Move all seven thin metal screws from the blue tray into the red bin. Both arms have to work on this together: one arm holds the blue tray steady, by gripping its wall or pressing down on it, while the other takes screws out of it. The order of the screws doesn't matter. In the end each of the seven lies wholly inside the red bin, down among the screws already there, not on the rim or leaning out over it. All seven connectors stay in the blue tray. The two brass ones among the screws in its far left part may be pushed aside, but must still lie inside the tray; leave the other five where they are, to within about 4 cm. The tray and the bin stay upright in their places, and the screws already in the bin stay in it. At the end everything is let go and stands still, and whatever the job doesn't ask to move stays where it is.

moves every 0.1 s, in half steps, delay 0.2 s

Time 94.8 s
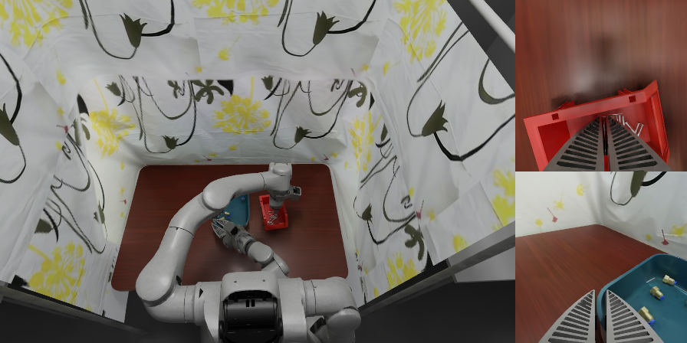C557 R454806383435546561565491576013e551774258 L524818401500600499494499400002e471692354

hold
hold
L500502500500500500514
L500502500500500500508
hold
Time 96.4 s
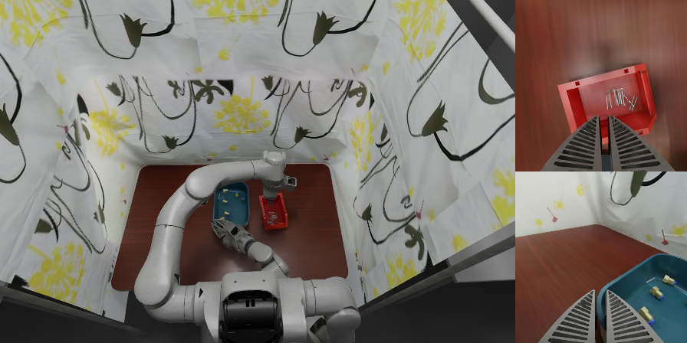C557 R454806383435546561565491576013e551774258 L514799405499600502491502400010e458679357

L427496523
L426498523
L426496525502502499505
L428496524502502499505
L428498524500502500510
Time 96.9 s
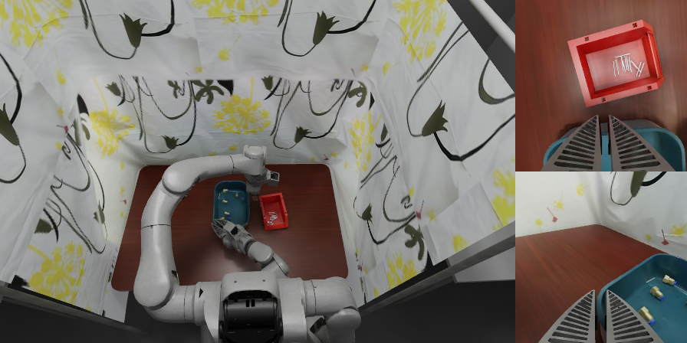C557 R454806383435546561565491576013e551774258 L496798410500600503490502401011e443674359

L428498524500502500508
L430500524502502499505
L427502523e446504495
L427506523
L431514519500502500500
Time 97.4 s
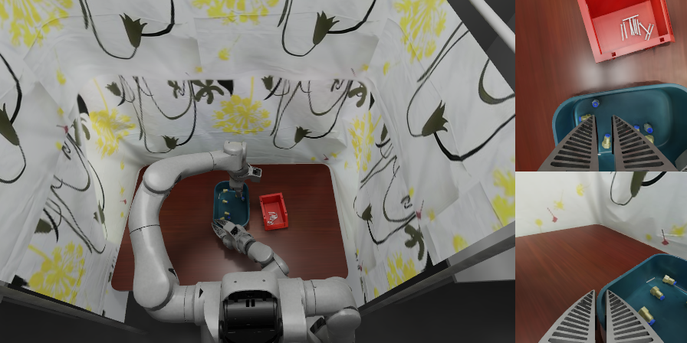C557 R454806383435546561565491576013e551774258 L478798417499600504488504401021e431673358

L432522517
L436524517
L461516509
L468522507
L468530507
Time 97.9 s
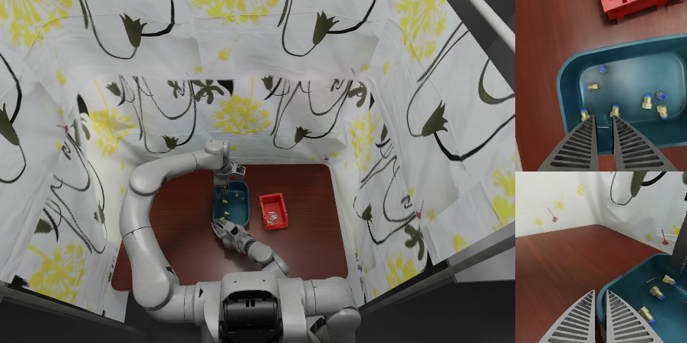C557 R454806383435546561565491576013e551774258 L464802421500600504487504401021e422675357

L467534507
L480522505500502500500
L488520502
L492522503
L492524501
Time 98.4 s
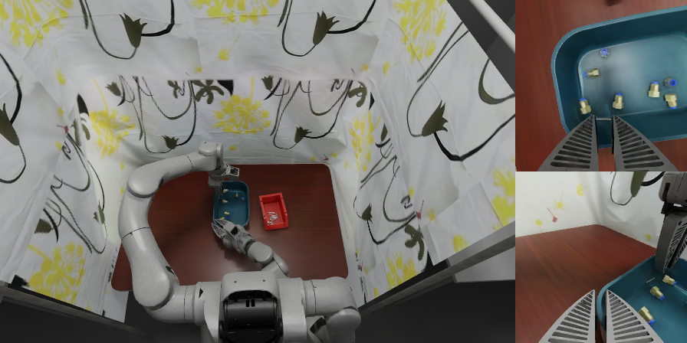C557 R454806383435546561565491576013e551774258 L459807423500600504486504401021e420679358

L496520499
L496516499
L496514499
L496514499
L497514499
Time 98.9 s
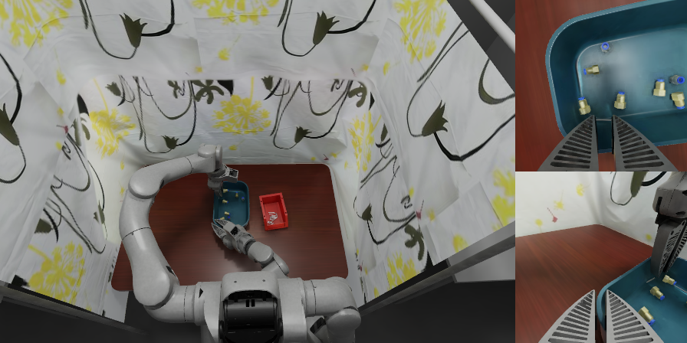C557 R454806383435546561565491576013e551774258 L458812423500600504486504401021e420681358

L497512499
L497508499
L497504499
hold
hold
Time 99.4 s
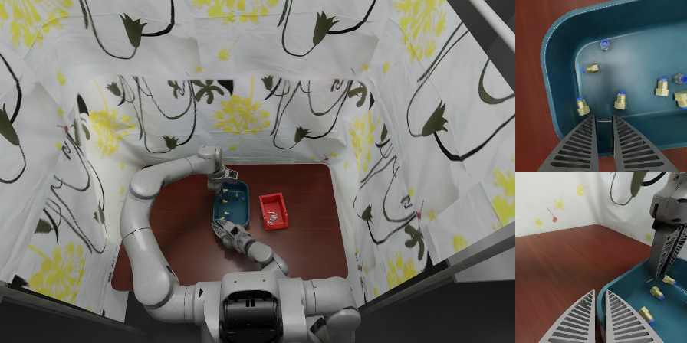C557 R454806383435546561565491576013e551774258 L457813423500600504486504401021e420682358

L497510499502500499479
L497516499502498499479
L496518495500498500494
L499518496
L499516498
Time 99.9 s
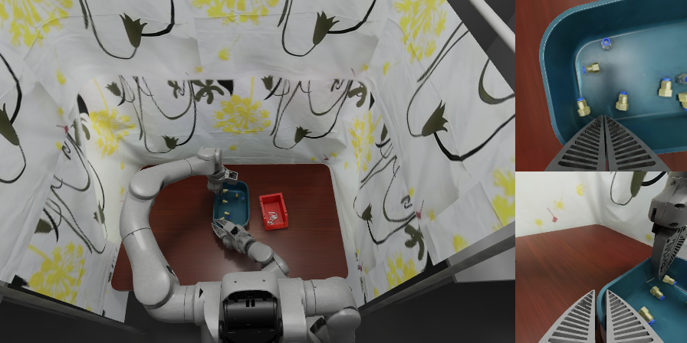C557 R454806383435546561565491576013e551774258 L457816423500600505486505401000e420683359

L499516498
L500514500
L500512500
L500510500
L500508500
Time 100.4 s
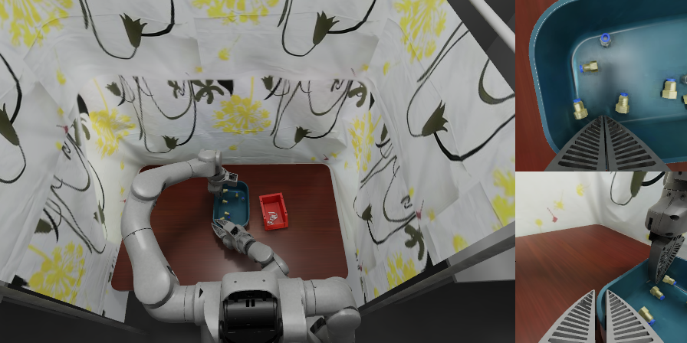C557 R454806383435546561565491576013e551774258 L457819423500600505487505401000e421685359

L500506500
L499504498
L502504493
L506504487
L509504482
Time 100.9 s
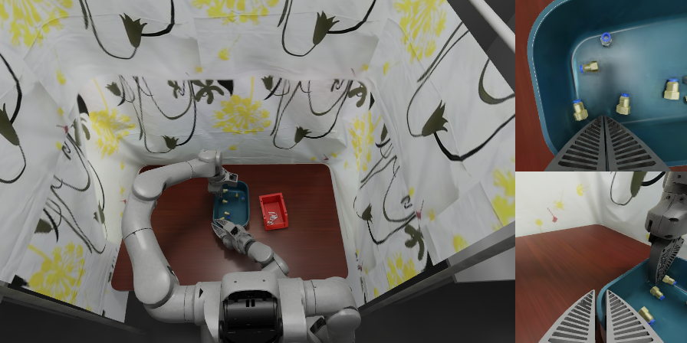C557 R454806383435546561565491576013e551774258 L457819423500600506487505401000e421686359

L511504477
L514504474
L516504471
L515504470
L515504470
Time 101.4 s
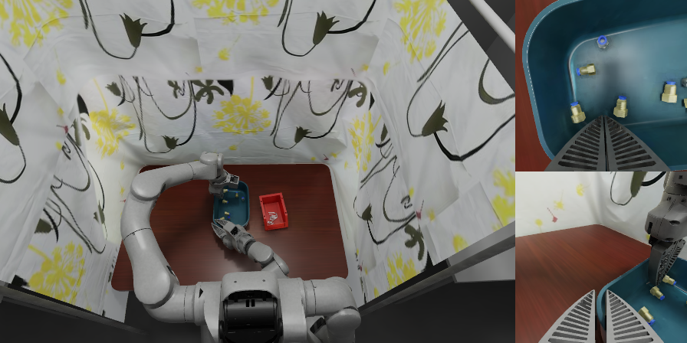C557 R454806383435546561565491576013e551774258 L458819422499600507487507401000e420685359

L511498475
L508492480
L501478489494500500514
L495464498494500500514
L492470509494500500536
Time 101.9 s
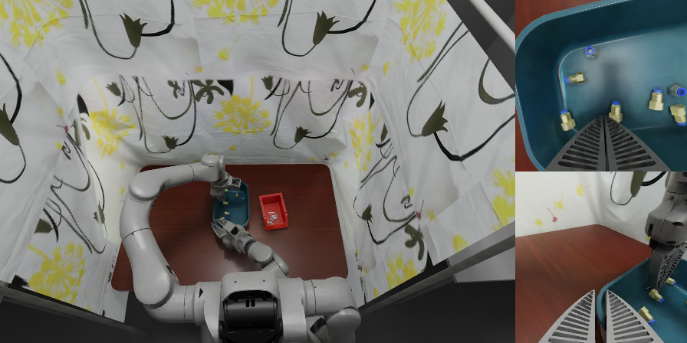C557 R454806383435546561565491576013e551774258 L460818417499600504486504401001e420684359

L489480510492500501527
L492492509494500500514
L498496505
hold
hold
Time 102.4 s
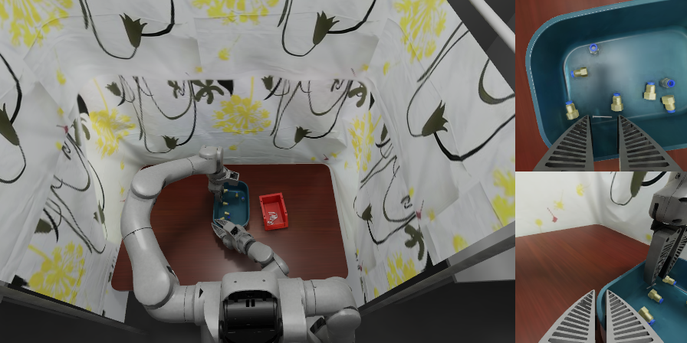C557 R454806383435546561565491576013e551774258 L458813419499600500487500401036e422682359

hold
L500518500500504500500
L500538500500508500500
L499534498
L501522497
L501510502
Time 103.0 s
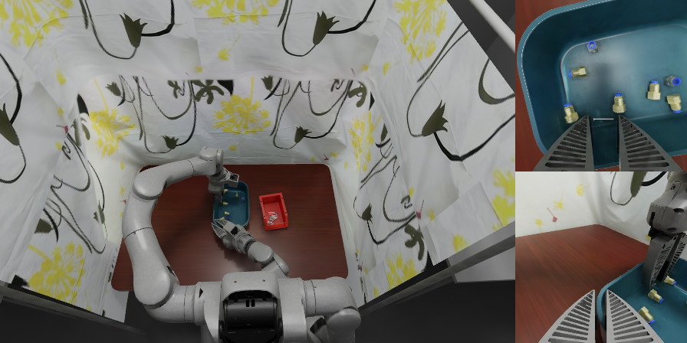C557 R454806383435546561565491576013e551774258 L458818419499600499483499401036e422684359

L501506502
L501504502
L500506500
L500504500500500500495
L500504500500500500495
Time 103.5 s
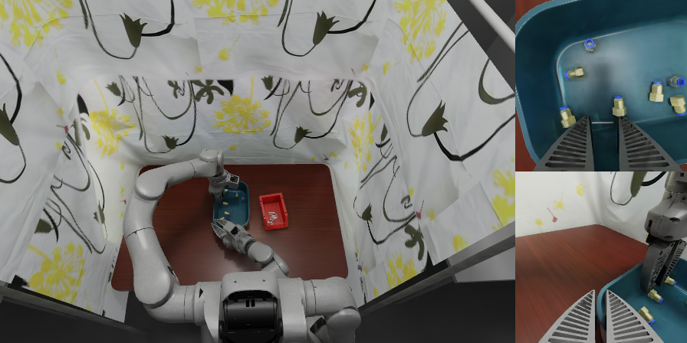C557 R454806383435546561565491576013e551774258 L458820419499600499483499401036e423686360

L500504500500500500495
L500500500501500502495
L499500498500500500495
L499500498500500500495
L499500498500500500495
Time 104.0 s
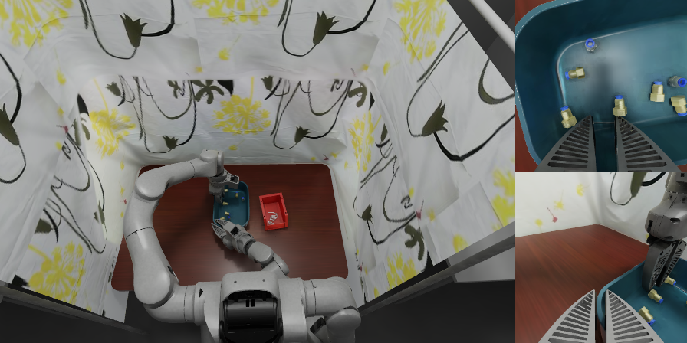C557 R454806383435546561565491576013e551774258 L458820419499600500483500401029e423686360

L499500498500500500495
L499492498500500500509
L499486498
L498464501
L498448501
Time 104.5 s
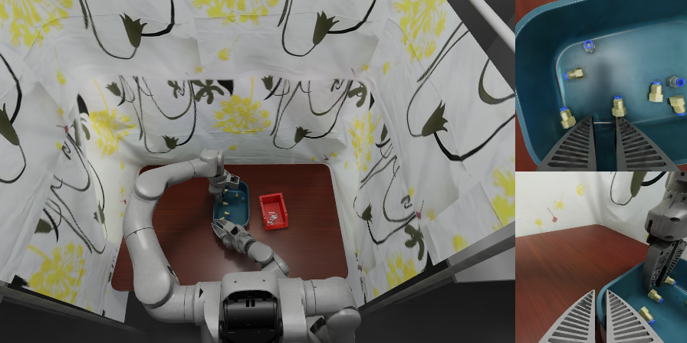C557 R454806383435546561565491576013e551774258 L458819419499600500482500402029e422684359

L520422497
L541404490
L532432495
L513474500
L504496499
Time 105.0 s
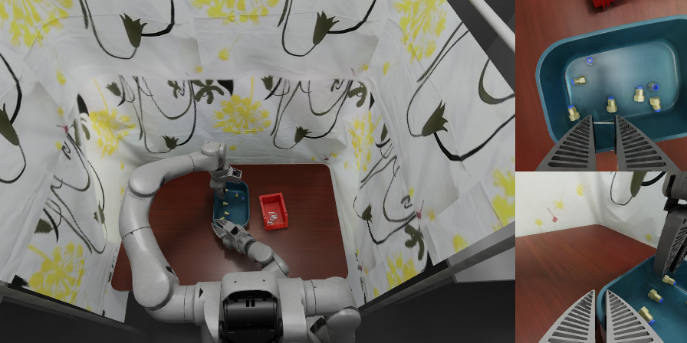C557 R454806383435546561565491576013e551774258 L462803418499600500483500402029e422676358

L504498499
L502498499
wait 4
L521484495500496500500
L542470488
L560474484500494500500
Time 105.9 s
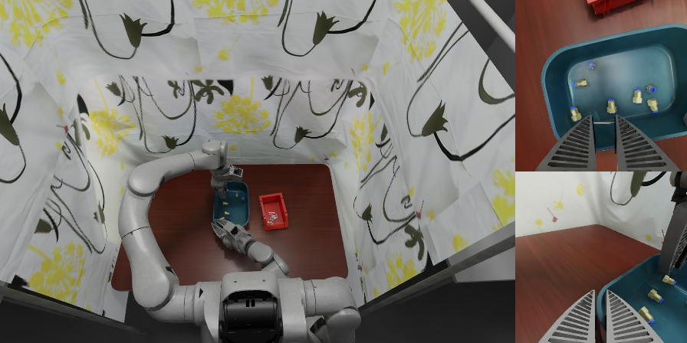C557 R454806383435546561565491576013e551774258 L464801417499600499484499401029e423674357

L567486479500494500500
L571494480501494502500
L570500476501494502500
L571502478500494500500
L571502478500494500500
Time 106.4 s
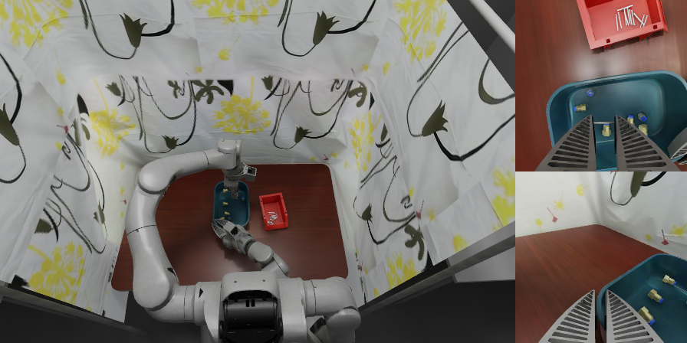C557 R454806383435546561565491576013e551774258 L480797412499600500490500400029e432673358

L571504478500492500500
L570506476500492500500
L570506476498494501500
L572506476498494501500
L573506477500494500500
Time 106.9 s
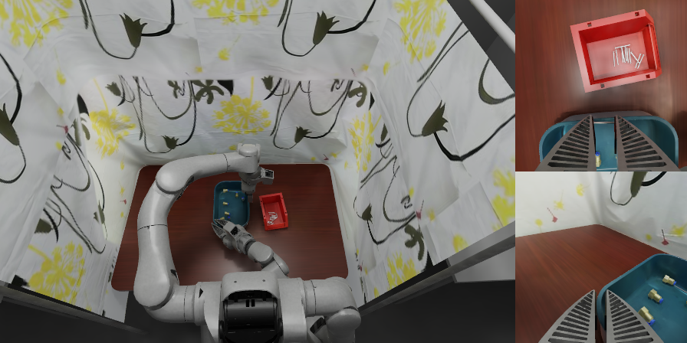C557 R454806383435546561565491576013e551774258 L498796408499600500497500400029e444675359

L572506476500494500500
L570514476500492500500
L570522476501492502500
L562538477498490501500e573528484
L556548479498490501500e568534481
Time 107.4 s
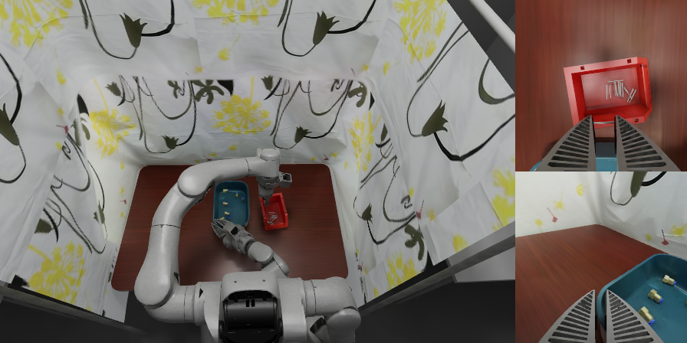C557 R454806383435546561565491576013e551774258 L515798403499600500504500400029e458680358

L531534492500494500500
L518538492500494500500
L512542498503494501500
L513544495501494502500
L509530497
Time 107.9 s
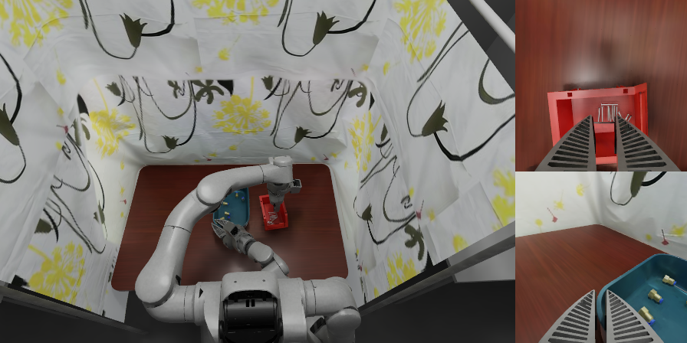C557 R454806383435546561565491576013e551774258 L523807400499600499511500401029e468686355

L502526499500498500500
L499526503e509506497
L499524504502498499500e511504494
L504514507
L502512506
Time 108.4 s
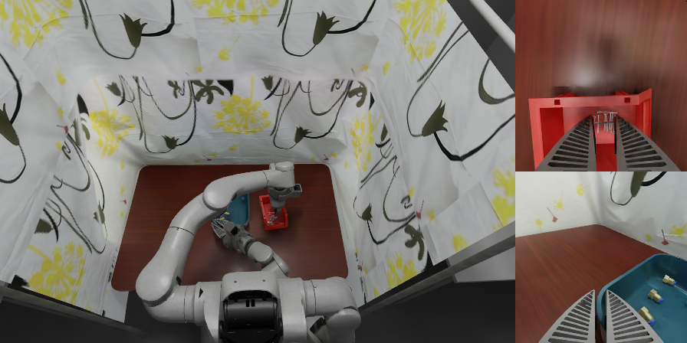C557 R454806383435546561565491576013e551774258 L524814399499600499515499401029e472691354

L501514502500498500500
L500516500
L500518500
L501516502
L501510502
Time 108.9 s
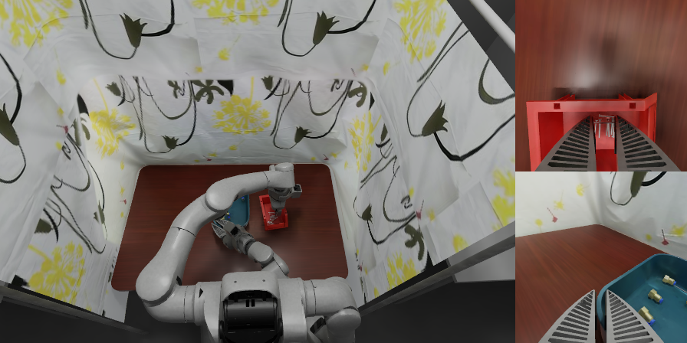C557 R454806383435546561565491576013e551774258 L524817399499600499516499401029e473692353

L499504503
L499502503
L499502503
L499502504
L499502503
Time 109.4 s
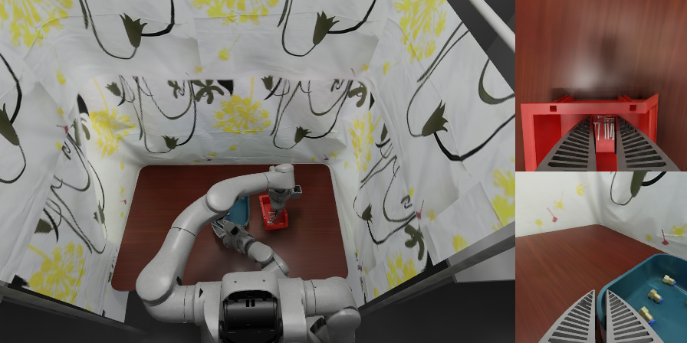C557 R454806383435546561565491576013e551774258 L525817399499600499516499401029e474693353

hold
hold
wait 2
R500500500500500500524 L500500500500498500514
R500500500500500500524 L500500500500498500510
R500500500500500500515 L500500500500500500505
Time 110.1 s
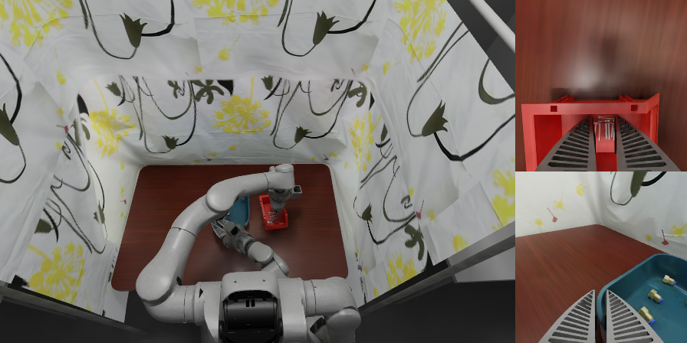C557 R454806383435546561565491576021e551774258 L524818399499600499516500401033e474693353

hold
hold
hold
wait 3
R502478499 L500472500
R501454497 L500446500
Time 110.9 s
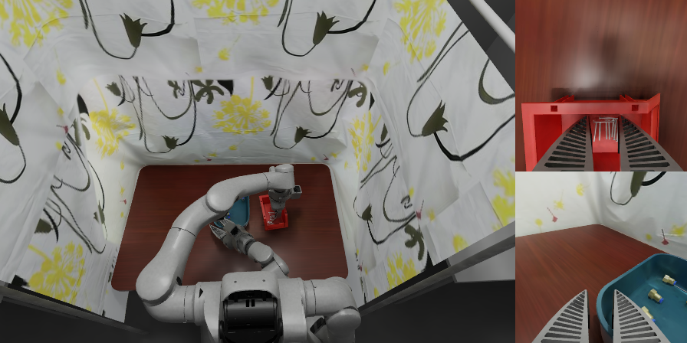C557 R454806383435546561565491576034e551774258 L524818399499600499516500401038e473691353

R508426493 L501412502
R516410492 L499392503
R523420488 L499400504
R525436485 L497418503
R514464491 L498454501
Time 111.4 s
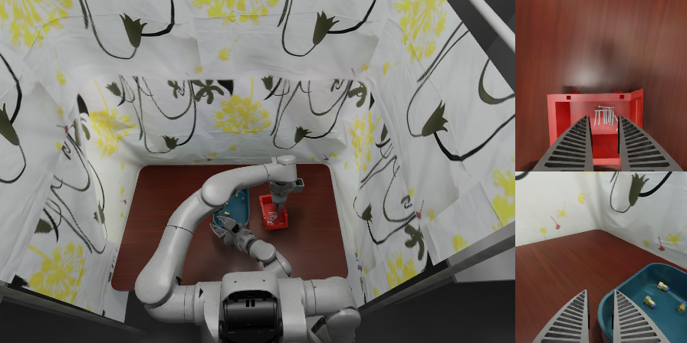C557 R457793379435547560565492576034e551774259 L525799399499600499516500401038e471682353

R504484499 L498482501
R501494502
R501492504
R501492504
R501494502
R499496503
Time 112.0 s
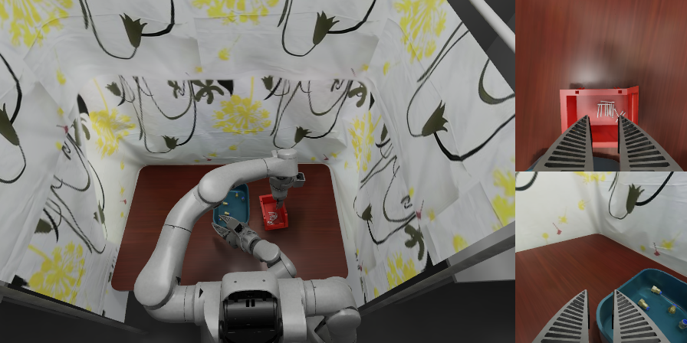C557 R459789378435547560565492576034e553774259 L524793400499600500516500401038e470677352

R499496503
hold
hold
hold
hold
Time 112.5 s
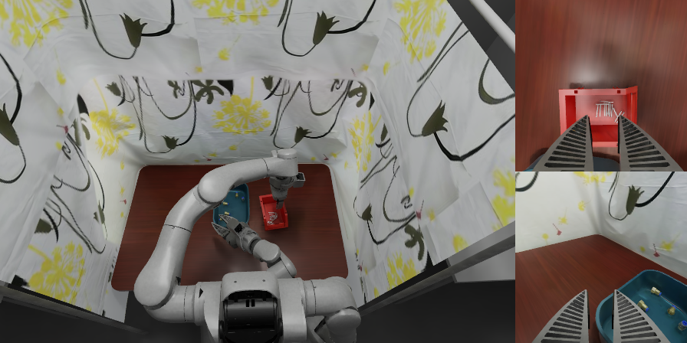C557 R459788378435546560565491576034e553774259 L524793399499600499516500401038e470677352

hold
hold
hold
hold
hold
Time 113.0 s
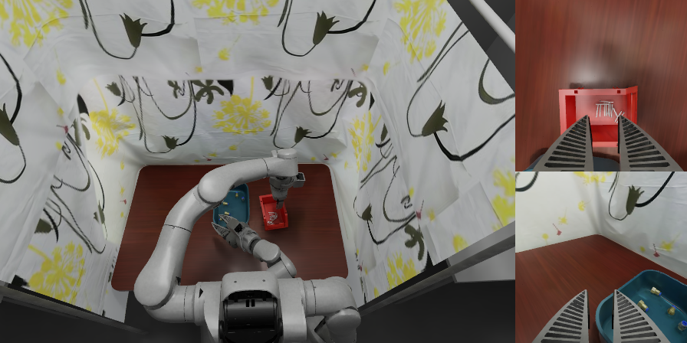C557 R459788378435546560565491576034e553774259 L524793399499600499516500401038e470677352

hold
hold
hold
hold
hold
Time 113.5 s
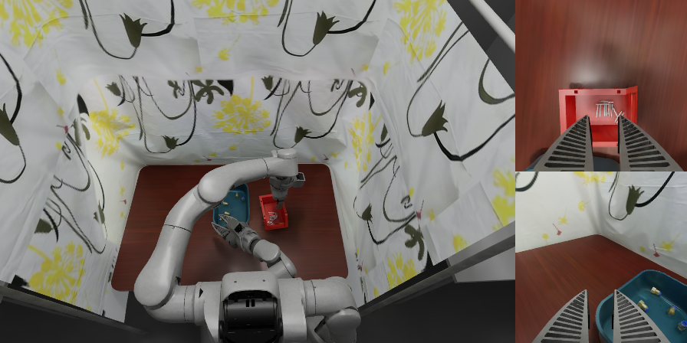C557 R459788378435546560565491576034e553774259 L524793399499600499516500401038e470677352

done
